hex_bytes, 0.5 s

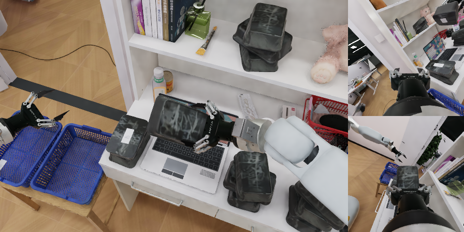R 30 647 421, -72 50 49, 28 -44 85, 97. L -383 732 566, 65 21 73, 54 56 -63, 82. Camera 1003, 0 82 57, 100 0 0

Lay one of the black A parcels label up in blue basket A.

9D6839A566529C784A73D89885A94282F9CD71831E
